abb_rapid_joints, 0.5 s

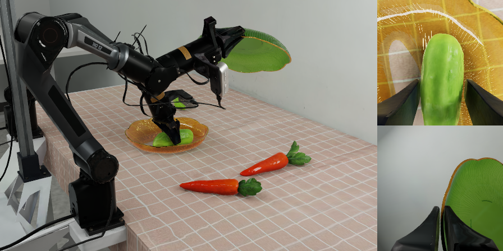R joints 4 66 -29 12 -52 102, 352 -313 369, 94 -11 33, 35 35 -87, 5. L joints -51 123 -89 19 45 -55, 330 -51 32, 34 -6 -94, -16 -99 0, 52. Camera -303 -1120 543, 51 78 -36, 84 -54 0
T_ROB_R: MoveAbsJ [4.3,65.7,-29.1,12.4,-52.4,102.0], vmax, fine, tool0;
T_ROB_R: g_MoveTo 5.3;
T_ROB_L: MoveAbsJ [-51.4,122.9,-89.0,18.9,45.0,-54.9], vmax, fine, tool0;
T_ROB_L: g_MoveTo 51.9;

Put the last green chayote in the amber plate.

T_ROB_R: g_MoveTo 0.0;
T_ROB_L: MoveAbsJ [-45.8,116.8,-93.3,19.0,51.0,-56.1], vmax, fine, tool0;
T_ROB_L: g_MoveTo 52.5;
